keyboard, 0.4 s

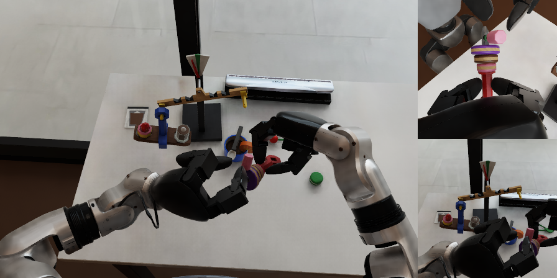R 92 566 277, -52 75 -41, -64 -4 76, 13, tips -12 68 124, -12 89 121, -48 37 56. L 34 501 243, 77 21 60, 63 -38 -67, 23, tips 22 69 121, 25 100 126, 51 42 48. Camera 709, -1 86 50, 100 1 0

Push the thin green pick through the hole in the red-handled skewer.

R> x13 L> a15 r4 s11 z7
